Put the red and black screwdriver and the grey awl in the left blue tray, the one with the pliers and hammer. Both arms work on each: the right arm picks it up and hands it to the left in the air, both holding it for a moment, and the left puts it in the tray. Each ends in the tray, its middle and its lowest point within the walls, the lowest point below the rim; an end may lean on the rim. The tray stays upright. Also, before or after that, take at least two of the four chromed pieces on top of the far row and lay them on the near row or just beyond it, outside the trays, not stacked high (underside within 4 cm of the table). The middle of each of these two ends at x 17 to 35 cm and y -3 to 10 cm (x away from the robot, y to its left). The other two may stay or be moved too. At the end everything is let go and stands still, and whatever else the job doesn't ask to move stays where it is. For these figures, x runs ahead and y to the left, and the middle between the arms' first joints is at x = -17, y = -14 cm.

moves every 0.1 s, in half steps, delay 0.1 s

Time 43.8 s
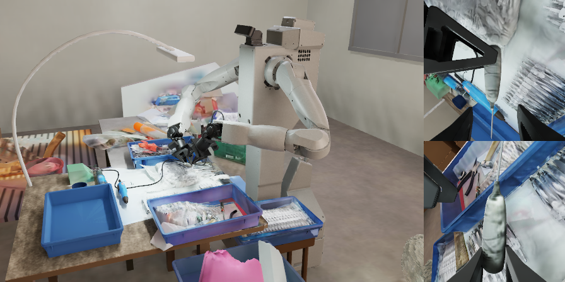C520 R468685675537548421422563502020e467634822 L470672666446579531549559435042e600635611

L482528518498502500500
L482522516
L485518512500500500496
L487516507
L488514505
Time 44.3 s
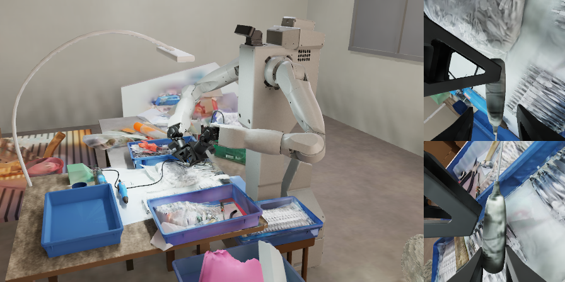C520 R468685675537548421422563502020e467634822 L466678669447579531548558434040e597640614

L491512507
L490510505
L490510505
L490510505
L494508505500502500461
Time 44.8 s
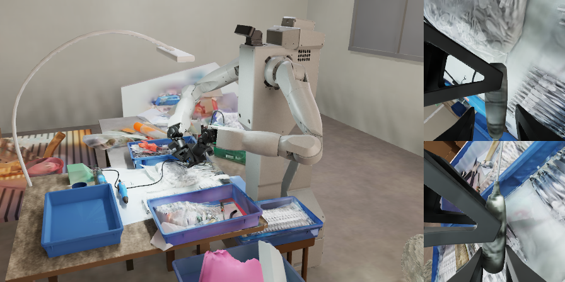C520 R468685675537548421422563502020e467634822 L464681671447579530548558434039e595642616

L496506502500502500461
L496502500500500502477
L496500500502500502482
L498500500502500502482
L498500502502500500482
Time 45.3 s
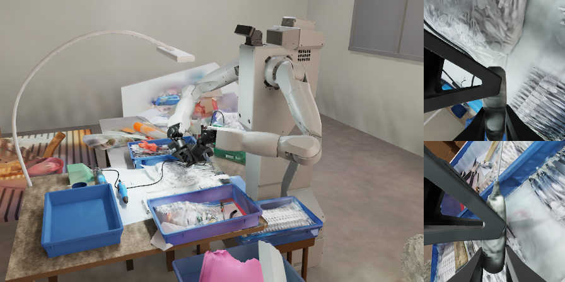C520 R467685675537548421422562502020e467634822 L464682671447579530547557433018e594643616

hold
R500498502500500500523
R498498502500500500523
R492490515500502500519 L502500498
R485482528 L502500498
R477476545 L510504483503498492490
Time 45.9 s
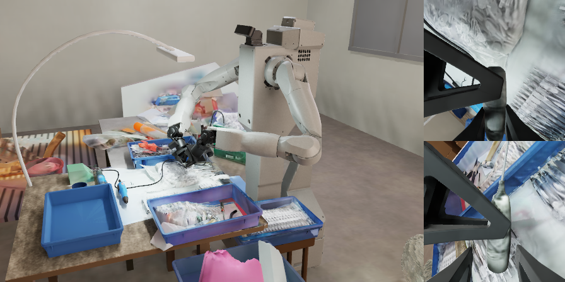C520 R468684675537548421422563501041e467633823 L463682671447579531547558434018e595643616

R466472556 L519506470506496485490
R469476546 L527512449510492477490
R477482533 L533514432511490473490
R492492515 L534514428511492471490
R501496506 L535514430511492471490
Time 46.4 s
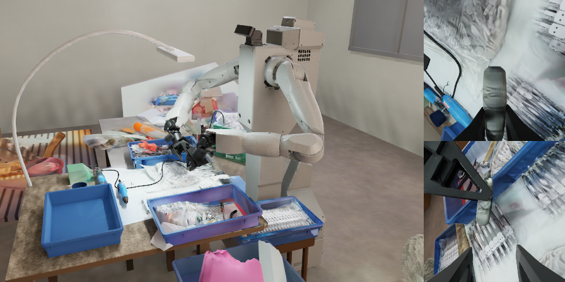C520 R462679685536549420422562503041e466629832 L469684663459583537560555442018e596639613

L533510432511490471490
L533510432511490471490
L533510430513492472490
L531510430513492472490
L532510428511492471490
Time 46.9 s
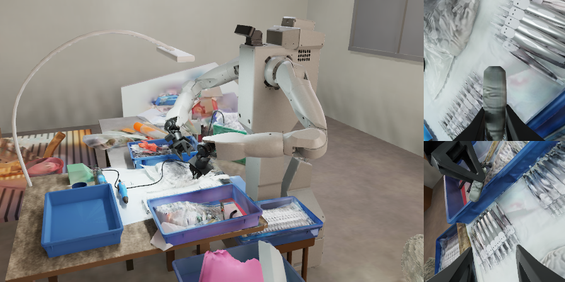C520 R463678685536548420422562502041e466629832 L478688648479586546577544454018e597633609

L531508432511490471490
L531508434513490472490
L533510434513492472490
L533514434511492473490
L529514436511492475490
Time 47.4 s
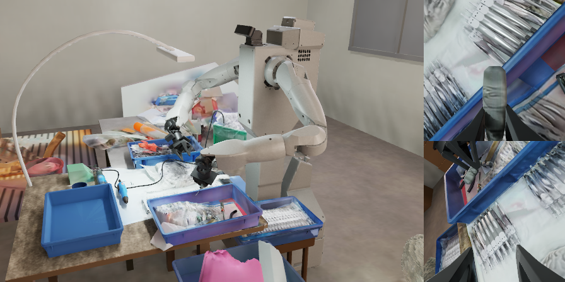C520 R463678685536548420422562502041e466629832 L486691632497583556590527465018e595630607

L523526449508494481490
L518540458505496487490
L515552472503500494490
L512562481e490506503
L509554487e492500501
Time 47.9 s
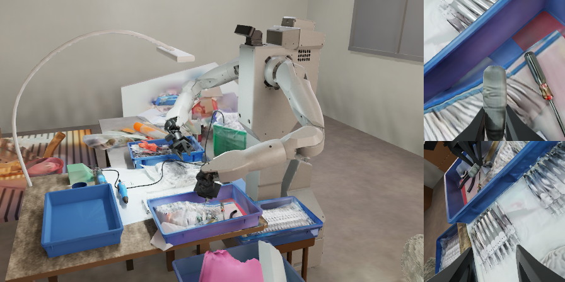C520 R463678685536548420422562502041e466629832 L492700621504579561594518470018e593631608

L506540485
L495514487
L493508495
L498506500500500502517
L498506502500500502517
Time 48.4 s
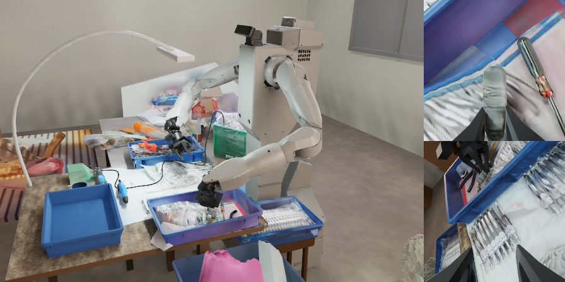C520 R463678685536548420422562502041e466629832 L493708618505579561594517470019e591632608

L500502502500500500515
L502496500e497486492
L502474500e502474486
L500450498
L495432488
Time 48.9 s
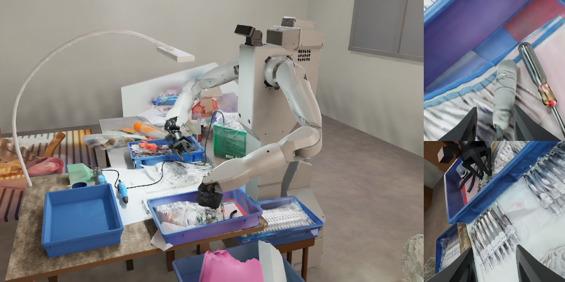C520 R463678685536548420422562502041e466629832 L494708621506579561594517470034e591631607

L497440488
L503458494
L504470500
L504476500
L504480500e503478490
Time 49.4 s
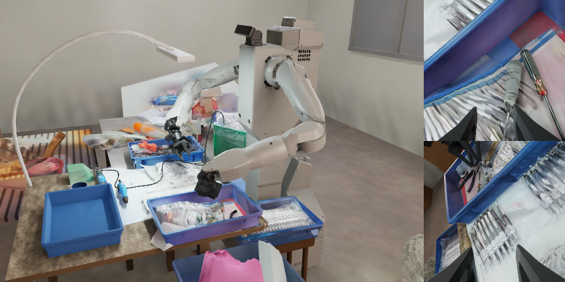C520 R463678685536548420422562502041e466629832 L492696619504579561594518470034e593625604

L504484500e501476490
L499478492
L495474492
L498478498
L502482500
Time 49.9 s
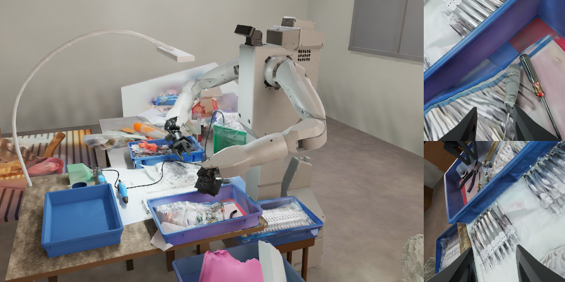C520 R463678685536548420422562502041e466629832 L493692619504579561594518470034e594622603

L504488500
L504494498
L504496498
L504496498
L502496498
hold
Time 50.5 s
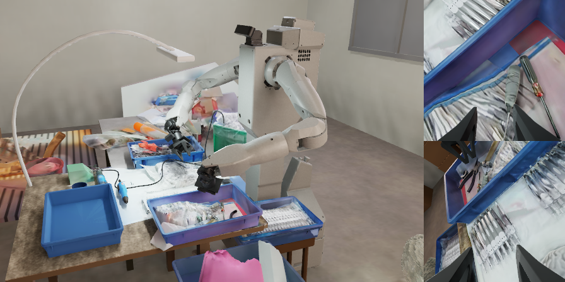C520 R463678685536548420422562502041e466629832 L493691619505579561594518470034e594621602

hold
hold
hold
hold
hold
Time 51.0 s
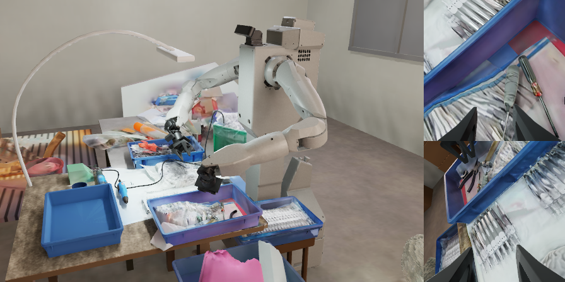C520 R463678685536548420422562502041e466629832 L493691619505579561594518470034e594621602

hold
hold
hold
hold
hold
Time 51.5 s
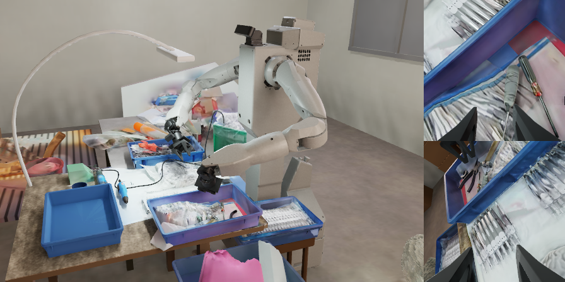C520 R463678685536548420422562502041e466629832 L493691619505579561594518469034e594621602

hold
hold
hold
hold
hold
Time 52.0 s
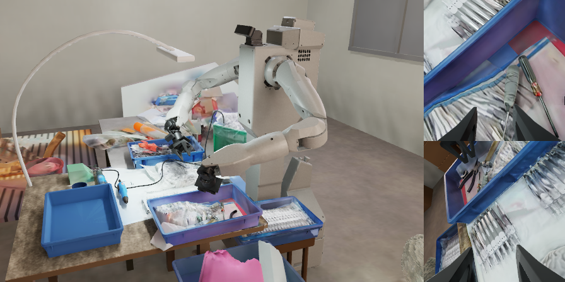C520 R463678685536548420422562502041e466629832 L493691619505579561594518470034e594621602

done
